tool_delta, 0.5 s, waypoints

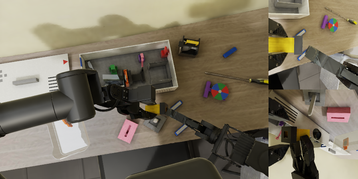R 128 814 53, -76 45 46, -45 -88 12, 56. L 65 834 68, 63 77 -12, -3 -13 -99, 33. Camera 990, 0 99 17, 100 0 0

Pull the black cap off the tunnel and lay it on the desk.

R503498523499501501501 L500500500500500500467
